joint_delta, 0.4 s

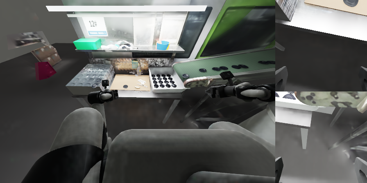R joints 40 65 72 -134 69 66 -10, 426 -451 296, 71 -7 -70, 6 -99 16, 89. L joints 20 10 18 -149 31 84 19, 467 277 205, 69 13 -71, 19 -98 1, 90. Torso joints 669. Base. Camera 64 61 664, 69 0 -72, 0 -100 0

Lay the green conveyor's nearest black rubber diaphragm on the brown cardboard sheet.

R500500500500500500500499 L500500500500500500500499 B519505498
